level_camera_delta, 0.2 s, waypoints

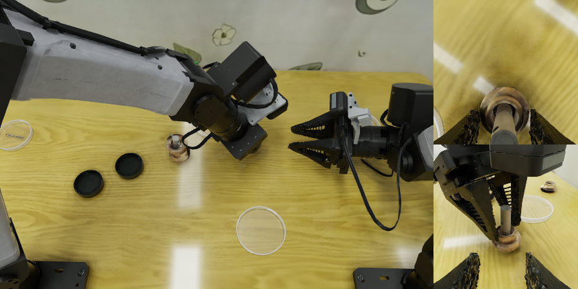R 144 499 332, -96 19 20, 20 1 98, 36. L 58 530 348, 38 89 26, 57 0 -82, 41. Camera 564, 0 84 54, 100 0 0

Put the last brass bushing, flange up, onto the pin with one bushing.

R500500500500500500501 L500425504502499497501
